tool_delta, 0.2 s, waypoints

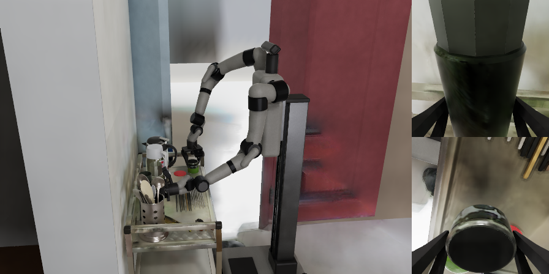R -73 861 1943, 2 100 0, -92 2 -39, 64. L -258 821 1520, -98 6 -20, -20 1 98, 64. Camera 957, 0 34 94, 100 0 0

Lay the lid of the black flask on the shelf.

R502502532499500503460 L499501501499500500465
